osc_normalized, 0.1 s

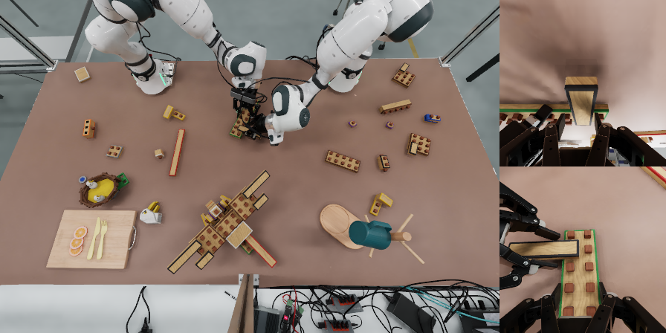R 221 -19 15, 45 -20 -87, -41 -91 0, 64. L 296 -3 39, -29 -64 -71, 92 -40 -1, 51. Camera 827 28 939, -34 -2 -94, 0 100 -2

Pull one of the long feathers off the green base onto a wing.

[0.000, 0.000, 0.000, 0.000, 0.000, 0.000, 0.48, 0.000, 0.000, 0.000, 0.000, 0.000, 0.000, -0.15]
